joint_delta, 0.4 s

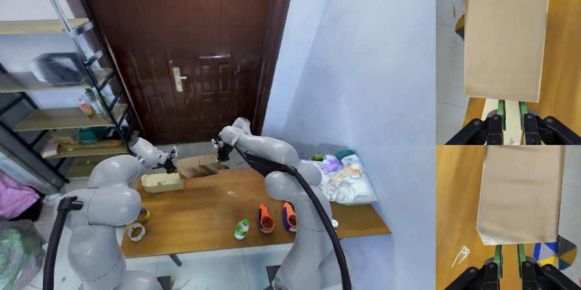R joints 7 37 11 -81 23 116 -97, 663 -49 199, -13 46 -88, 97 24 -2, 23. L joints -6 15 4 -116 -38 133 100, 616 240 191, 11 -45 -89, -97 -25 1, 21. Camera -97 5 1118, 70 -5 -71, -8 -100 -1

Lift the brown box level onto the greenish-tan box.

R549510516521509540570501 L544490516523501424580501
